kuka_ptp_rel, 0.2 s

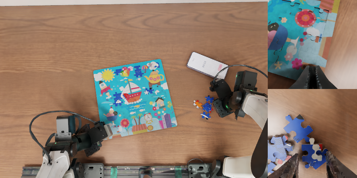R joints -14 91 37 -25 -5 -39, 257 -303 18, 20 3 -98, 42 -91 6, 36. L joints 2 55 4 -21 38 61, 138 157 20, 28 -60 -75, -90 -43 1, 0. Camera 27 30 890, 33 1 -95, 0 -100 -2

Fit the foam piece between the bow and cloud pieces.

R: PTP_REL {A1 -0.10, A2 -0.02, A3 0.01, A4 0.09, A5 0.01, A6 -0.01}
R: GRIP(22.2)
